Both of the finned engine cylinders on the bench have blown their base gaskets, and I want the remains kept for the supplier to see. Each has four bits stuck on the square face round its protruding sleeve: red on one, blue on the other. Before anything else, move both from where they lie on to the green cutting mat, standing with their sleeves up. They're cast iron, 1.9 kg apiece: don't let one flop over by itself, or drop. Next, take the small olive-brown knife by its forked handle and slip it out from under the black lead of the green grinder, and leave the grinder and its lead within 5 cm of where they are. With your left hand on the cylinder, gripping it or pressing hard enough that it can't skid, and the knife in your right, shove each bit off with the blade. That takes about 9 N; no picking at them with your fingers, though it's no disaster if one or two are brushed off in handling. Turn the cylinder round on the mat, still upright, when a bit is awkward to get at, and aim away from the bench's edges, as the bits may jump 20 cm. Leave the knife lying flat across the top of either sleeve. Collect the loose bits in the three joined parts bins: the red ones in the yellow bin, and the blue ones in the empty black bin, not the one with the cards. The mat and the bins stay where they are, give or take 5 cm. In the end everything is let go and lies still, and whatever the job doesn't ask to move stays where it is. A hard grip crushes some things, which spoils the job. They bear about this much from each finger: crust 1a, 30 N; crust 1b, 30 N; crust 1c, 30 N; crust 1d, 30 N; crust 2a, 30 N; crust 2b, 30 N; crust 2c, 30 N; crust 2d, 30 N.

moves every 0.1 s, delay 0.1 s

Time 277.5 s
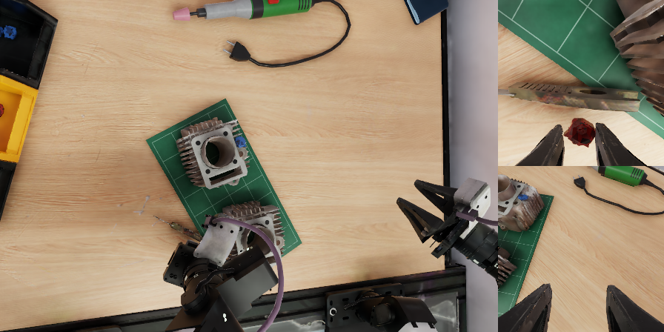C571 R612620243451564559576499564041 L534659216512597520591497459022

L478423506498499503500
L461449511497499506500
L454469514496500506500
L452483515496501505500
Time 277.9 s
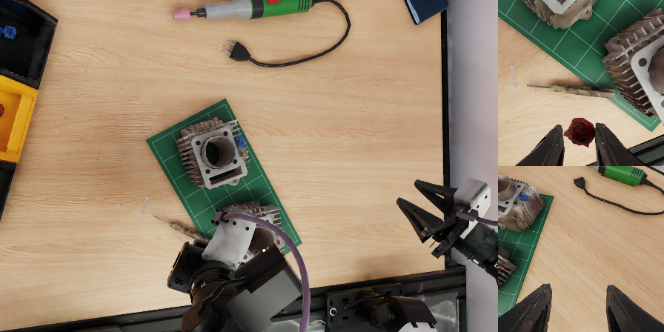C571 R612620243451564559576499564041 L527641222511597521593497463022

L466487510497503503500
L471489512499504501500
L473489514500505500500
L468489520500504499500
